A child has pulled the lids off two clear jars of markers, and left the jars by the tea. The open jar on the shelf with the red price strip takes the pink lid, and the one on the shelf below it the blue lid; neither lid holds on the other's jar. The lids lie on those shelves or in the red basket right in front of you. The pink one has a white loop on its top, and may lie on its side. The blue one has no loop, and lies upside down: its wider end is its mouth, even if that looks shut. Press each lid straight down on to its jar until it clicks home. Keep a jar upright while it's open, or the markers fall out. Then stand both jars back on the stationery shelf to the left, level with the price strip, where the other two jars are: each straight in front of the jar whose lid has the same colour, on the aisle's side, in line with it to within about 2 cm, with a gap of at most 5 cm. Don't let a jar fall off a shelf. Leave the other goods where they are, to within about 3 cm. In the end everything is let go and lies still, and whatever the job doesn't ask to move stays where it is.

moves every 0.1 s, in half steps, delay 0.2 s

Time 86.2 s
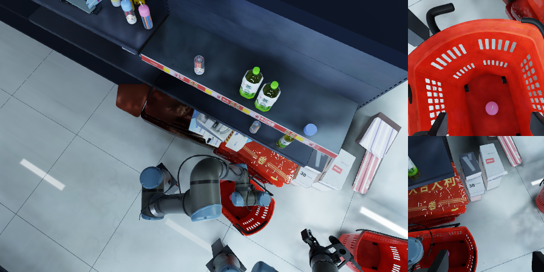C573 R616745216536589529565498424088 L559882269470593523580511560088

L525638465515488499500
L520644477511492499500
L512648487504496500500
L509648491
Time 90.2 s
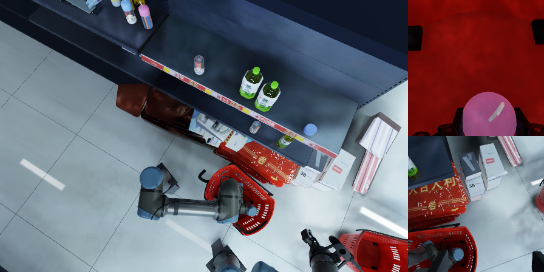C573 R616745216536589529565498424088 L561992262467588534571500570055

L506380499
L505352497
L507346496
L505340497
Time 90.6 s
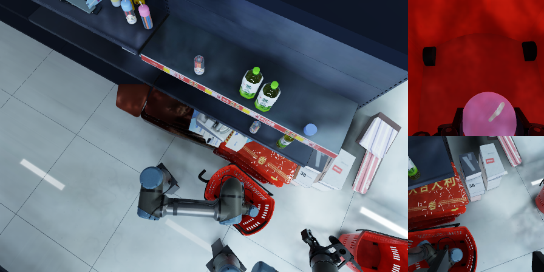C573 R616745216536589529565498424088 L561975262466588534571500570055

L505340497
L505340497
L505338497
L504340498
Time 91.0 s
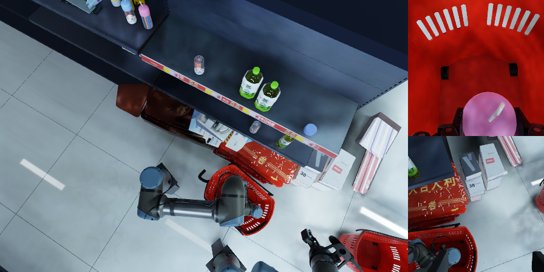C573 R616745216536589529565498424088 L561947261466588534571500570055

L504340498
L501340502
L500340504497502499490
L489344519493504499490
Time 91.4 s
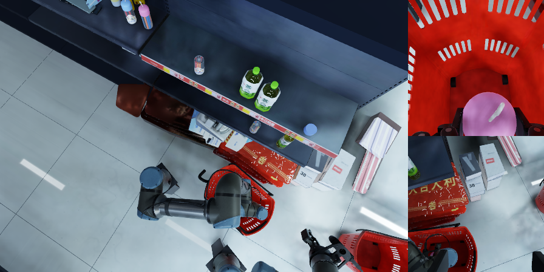C573 R616745216536589529565498424088 L562918261467588534571500570055

L482348531488506499490
L467360555484510499490
L457370571479514499490
L446382585476518496490
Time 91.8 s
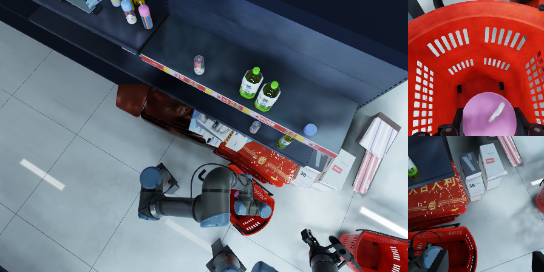C573 R616745216536589529565498424088 L559890265468590531573503568055

L444384590475520495490
L442386594476520492490
L442388594478520491490
L441388592479522490490
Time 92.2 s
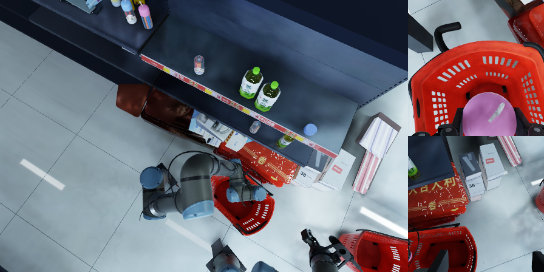C573 R616745216536589529565498424088 L549869279472594520580511558055

L441388592483524488490
L442388594485524487490
L440388595488524484490
L440388595490524485490
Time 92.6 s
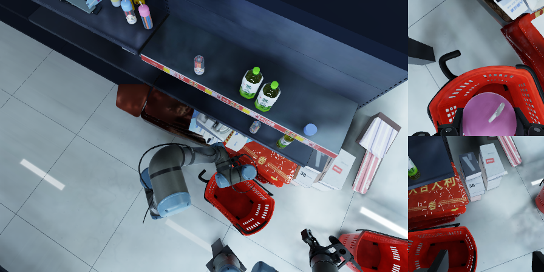C573 R616745216536589529565498424088 L539848296480597511589513545055

L439388593492524484490
L442388594495526485490
L442388594498526483490
L440388595501526484490
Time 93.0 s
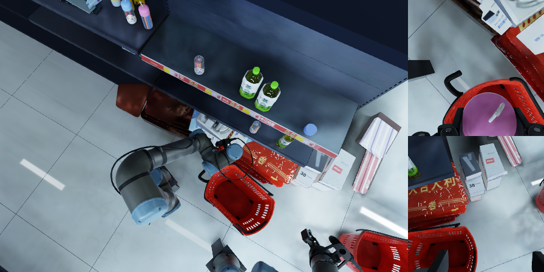C573 R616745216536589529565498424088 L528828314491599507595506530055

L440388595503526483490
L440386595505528484490
L440386595508528485490
L440386595512526487490
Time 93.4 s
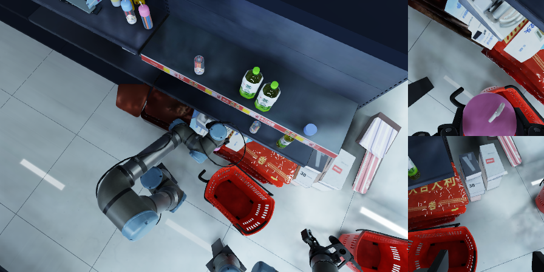C573 R616745216536589529565498424088 L517808331503600508599496513055

L441388596514526488490
L441388596517528489490
L441386596518528491490
L440386595520528495490
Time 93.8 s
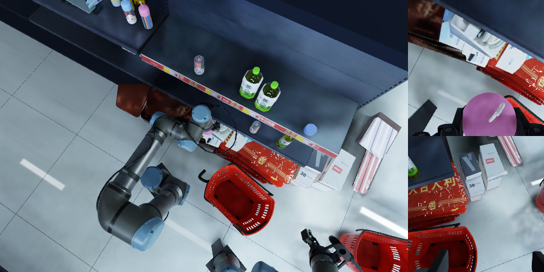C573 R616745216536589529565498424088 L506787348513598513599488496055

L440386595521526496490
L438388596524526499490
L438388596524526499490
L438390596526526503490
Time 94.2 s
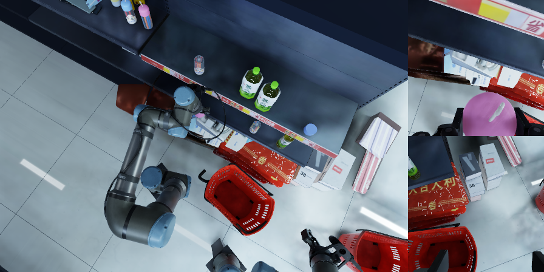C573 R616745216536589529565498424088 L495767365519596522596486477055

L438388596525526505490
L446394598524524508490
L454400601524524508490
L483436587516514505490
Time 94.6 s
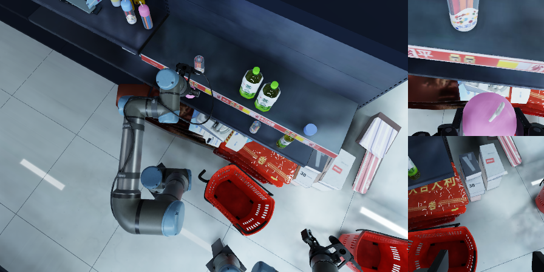C573 R616745216536589529565498424088 L484747383522591534591493459055

L505468569509508504490
L513494536
L505496515
hold
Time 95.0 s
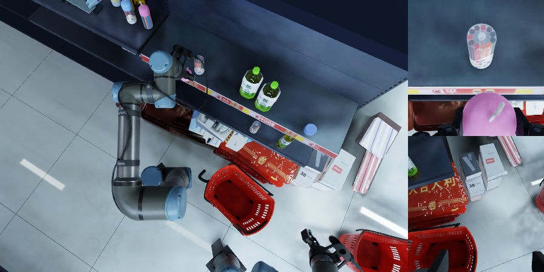C573 R616745216536589529565498424088 L481736398522589540587500451055

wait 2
L509498518
L517498534
L537496569
L546496589501498497490
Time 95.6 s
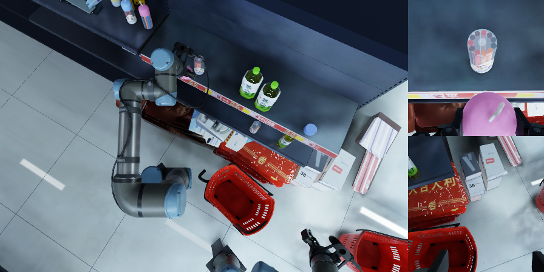C573 R616745216536589529565498424088 L482736400522589540587501451055

L554496605
L553500603
L542504580
L530510556
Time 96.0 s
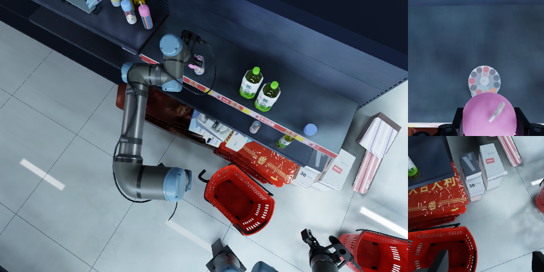C573 R616745216536589529565498424088 L491735416523588541588500452055

L512508525
L505502511
hold
hold
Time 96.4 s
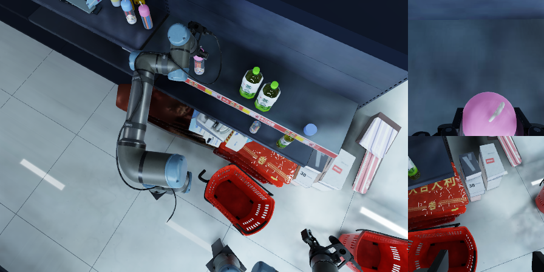C573 R616745216536589529565498424088 L496736425523589541588500452055

L500508500
L500516500
L500522500
L499520498
L499518498
L500516500
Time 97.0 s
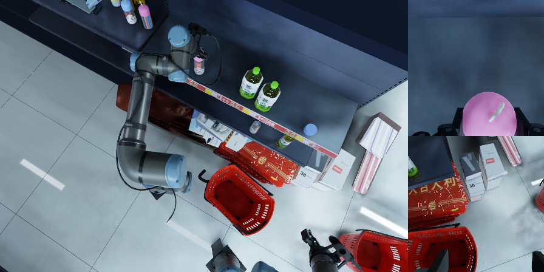C573 R616745216536589529565498424088 L496739425523589541588500452055

L500514500
L500514500
L499516498
L500516500
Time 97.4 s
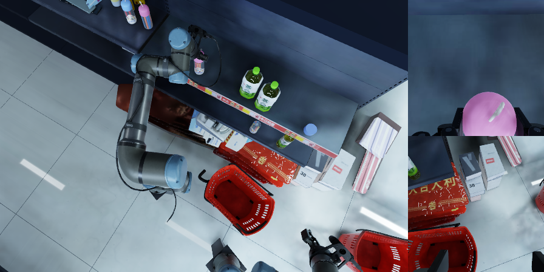C573 R616745216536589529565498424088 L496742425523588541588500452055

L499514498
L500514500
L499512498
L499514498
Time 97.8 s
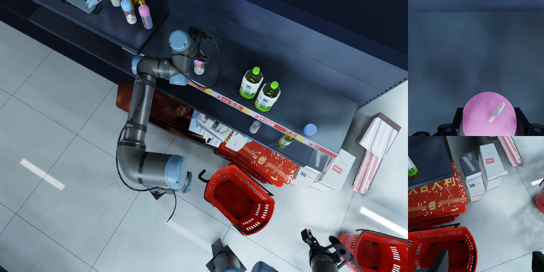C573 R616745216536589529565498424088 L496744425523588541588500452055

L499512498
L500504500
L500504500
L500504500
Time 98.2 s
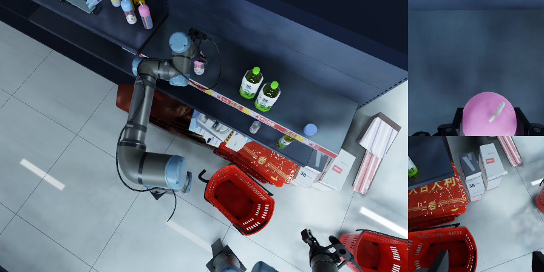C573 R616745216536589529565498424088 L496745425523588541588500452055

L500504500
L500504500
L500504500
L500504500
L500504500
L500504500
L500504500
L500504500
L500504500
L500494500
L500484500
L500464500
L500450500
L487450478
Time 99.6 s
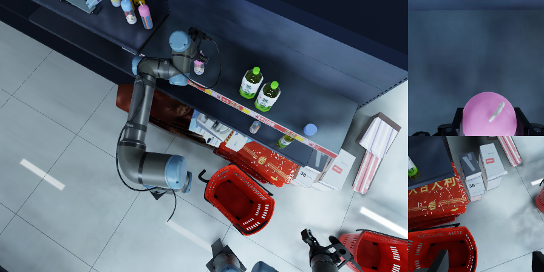C573 R616745216536589529565498424088 L495744425523589540588500452055

L474456457
L455472418
L445484398
L439496387
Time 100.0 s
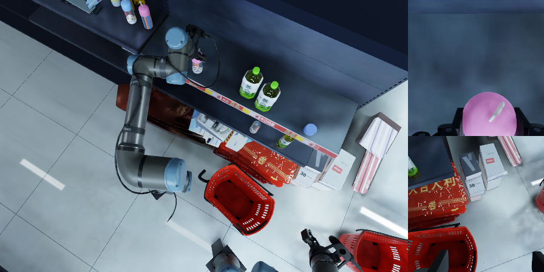C573 R616745216536589529565498424088 L492736420523589540588500452055

L441496395
L455496419
L466496441
L487498473
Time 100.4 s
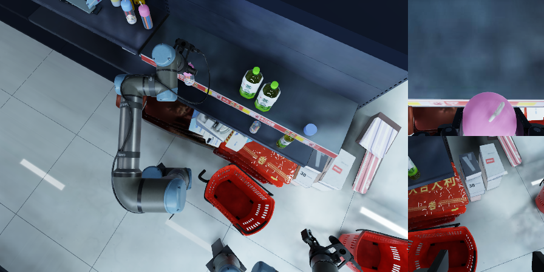C573 R616745216536589529565498424088 L482735401523589540588500452055

L494498487
hold
hold
hold
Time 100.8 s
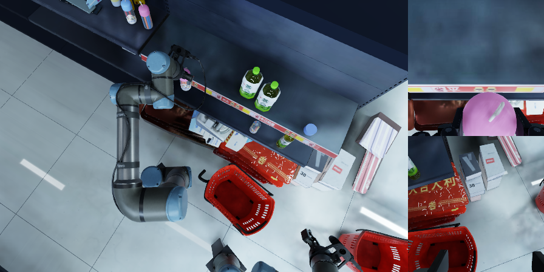C573 R616745216536589529565498424088 L479735396523589540588500452055

R503500523502498499500 L480498514500498500490
R504500545504496498500 L460496527500496500490
R510500587508492494500 L419494554500490500490
R513500612510490493500 L398494569500486500490
R516502635511486490500 L376494582500482500490
R518504639512486492500 L376494582500484500490
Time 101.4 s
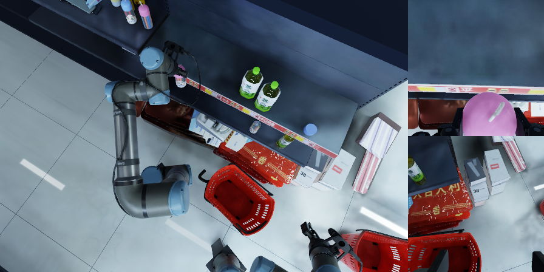C573 R617745226537587533567499426088 L470734402521589541589500455055

R518500643513486491500 L372492584501484502490
R518500643512486492500 L375494585501484502490
R514500645511486490500 L373494586500482500490
R516500644511486490500 L372494584500482500490
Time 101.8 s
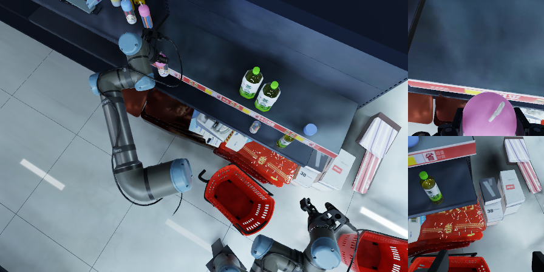C573 R620746251539582543573501432088 L447733417516589543594500465055

R516500644513486491500 L374494587500484500490
R518498643513486491500 L377496590500484500490
R516500644512486492500 L392500607500486500490
R516500644511486490500 L407502618500486500490
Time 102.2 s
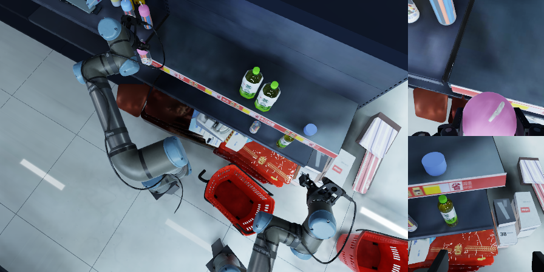C573 R623746277539576552579501439088 L424732433511589545597500475055

R516504644512486492500 L442510634500490500490
R516506644513486491500 L466514642500492500490
R521516637510488493500 L501520645
R525524631508490494500 L512522641
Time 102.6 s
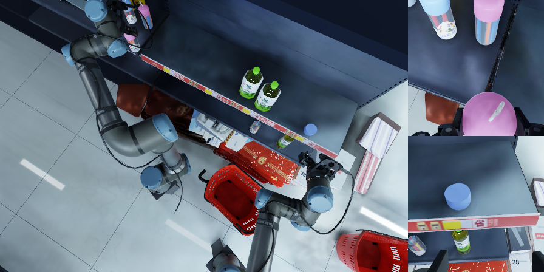C573 R626746303538570561584501446088 L409733455508589546599500483055

R523532591504494496500 L519518609
R520534562 L513514581
R510522524 L507506537
R505508511 L504504516
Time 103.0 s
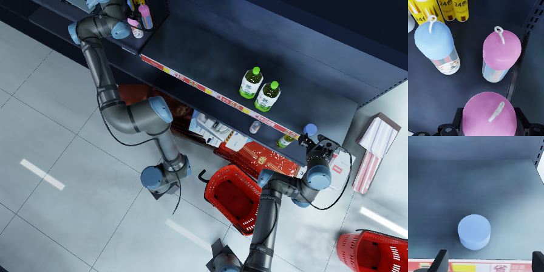C573 R631751324537565566587500451088 L411736478507589546599500484055

hold
hold
L499514507
L499528512
L499536512
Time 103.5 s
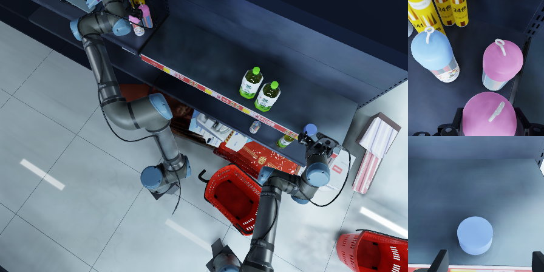C573 R632753326537565566587500451088 L411737481507589546599500484055

L500534504
L500526500
L500518500
L500504500
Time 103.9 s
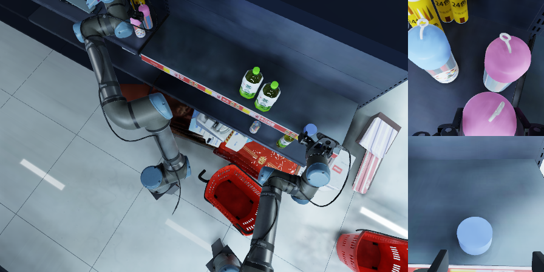C573 R632753326537565566587500451088 L411743483507589545599500484055

hold
hold
hold
hold
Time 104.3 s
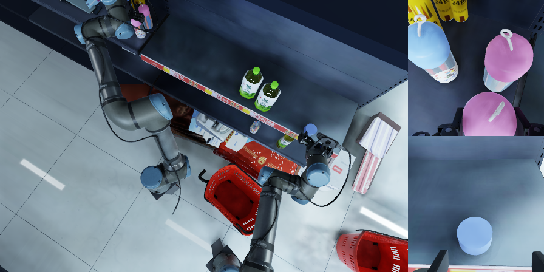C573 R632752326537565566587500451088 L411744483507589546599500484055

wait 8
R496514511
R491526522
R494546541
R496560551
R509560554
R515550548
R520538539
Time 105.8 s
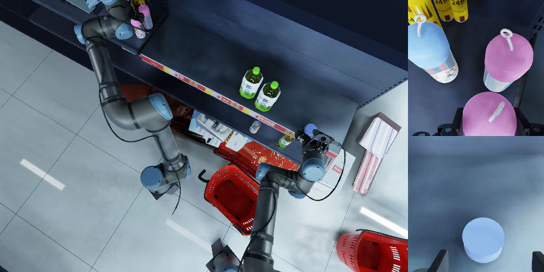C573 R631760333538565566587500451088 L411744483507589546599500484055

R518534531
R512522519500500500460
R504514509500500500460
R501504502500500500460
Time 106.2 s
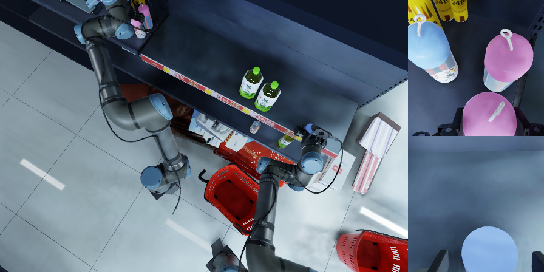C573 R634766340537565566587500451087 L411744483507589546599500484055

R501504502500500500460
R501504502498500501460
R501504502498500501460
R500504500498500501460
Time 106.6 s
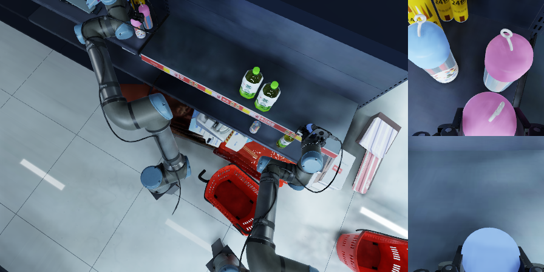C573 R635767340538565566587500451054 L411744483507589546599500484055

R500504500500500500460
hold
hold
hold
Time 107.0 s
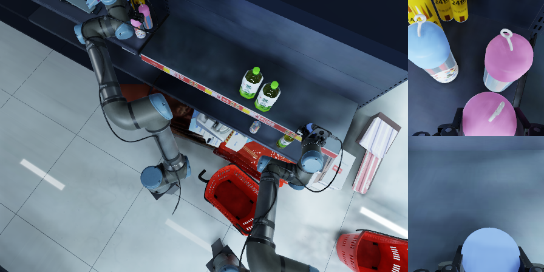C573 R635767340537565566587500451054 L411744483507589546599500484055

hold
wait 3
R498486496 L499502498498500501520
R497470495 L499502498498500501520
R486444476 L501500497500500500520
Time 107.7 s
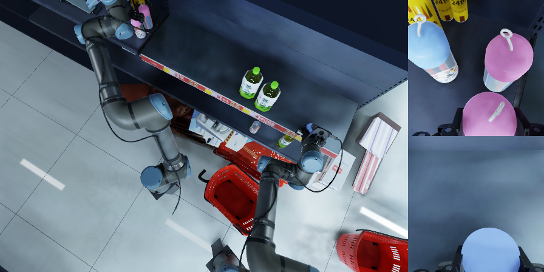C573 R635767340537565566587500451054 L411744483507589546599500484055

R475422459 L500498500500500500515
R456424430 L499476489
R445438416503500501490 L496454482
R417454432515496508490 L495424467
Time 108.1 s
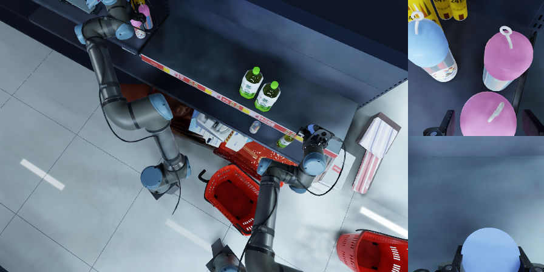C573 R632759335537566565587500451054 L411744482507589545599500484074

R397460460528494515490 L495402458
R380474502541488524490 L518412428499494494500
R379482522545488527490 L542440410497486486500
R382492545548486530490 L571478391494478479500
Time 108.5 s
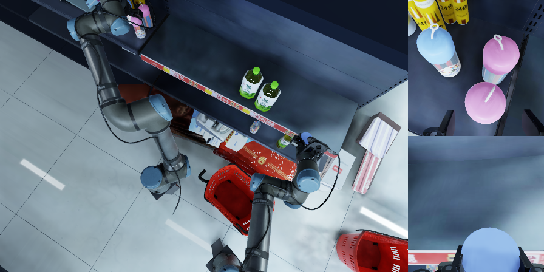C573 R617751325532561573588510454054 L411731476507589545599500485074

R383494552548486530490 L582498390493476477500
R386498559548486530490 L592512389491478478500
R386500559548486530490 L594510393491480478500
R388500558548486530490 L597510394490480480505
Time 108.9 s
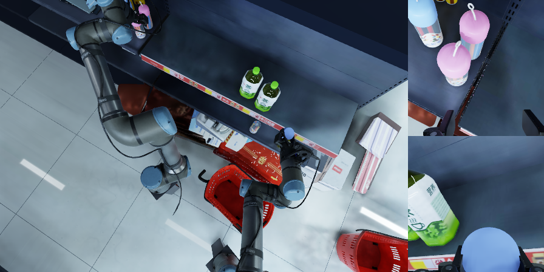C573 R596750332515540590587538468054 L423728457513590543599487497074

R387502556548486530490 L597510394490480480505
R387500556548486530490 L599510395491482482506
R385500557548486530490 L599510397491484482500
R388496558548486530490 L600512396491484482500
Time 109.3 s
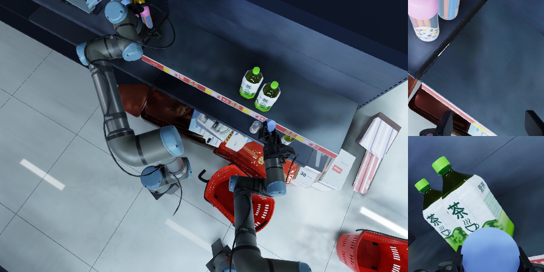C573 R575750343502513599579561491054 L441730438520590539596474511079

R388498558548486530490 L600510396489484483500
R390498557548486530490 L600510396491484482500
R389500555548486530490 L600510396491486482500
R390500553548486530490 L598510396491486482500
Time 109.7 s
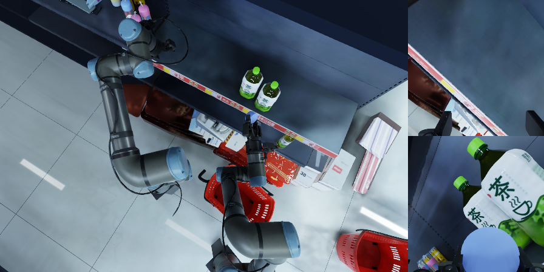C573 R555751353494482598566573518054 L459732419526590536591465523080

R390500553548486530490 L599510395490486480500
R401498547542488526490 L597510394489486479500
R411498542538488523490 L597510394491488478500
R431498532529492519490 L594508393492490475505
